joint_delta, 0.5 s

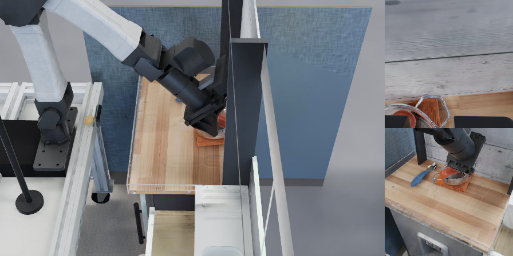R joints -4 87 45 -4 2 2, 366 -27 45, 69 -8 -72, -12 -99 0, 6. Camera 329 -830 881, -1 70 -72, 100 1 0

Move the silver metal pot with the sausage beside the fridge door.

R506515487513510512520
